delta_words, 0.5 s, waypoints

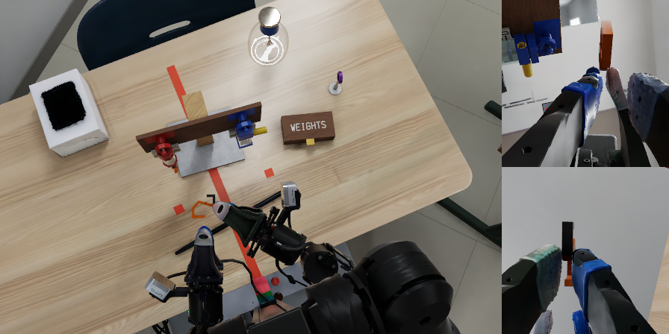R -53 825 131, -87 -18 47, -3 95 31, 4. L -75 834 90, -1 -33 94, 4 -94 -33, 15. Camera 1105, 0 97 23, 100 0 0

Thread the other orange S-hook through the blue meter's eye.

R right 49 down 16 away 23 tipaway 9 cw 10 tipright 11 close 4 L left 1 down 6 away 1 tipnear 2 cw 3 tipleft 5 open 56
